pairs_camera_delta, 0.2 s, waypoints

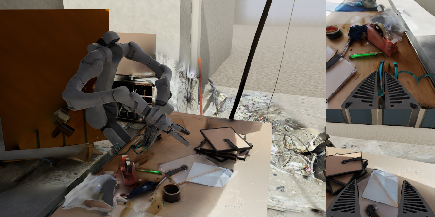R 125 152 1469, 82 56 12, -9 34 -94, 120. L -91 209 1660, -30 91 -28, -89 -16 43, 16. Camera 854, 0 -94 -34

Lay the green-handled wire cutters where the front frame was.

R: position x=+0 y=+0 z=+0 rotation rx=+0.1 ry=+0.0 rz=+0.0 grip=-1 | L: position x=+12 y=-18 z=+31 rotation rx=+0.4 ry=-2.8 rz=-1.1 grip=-16
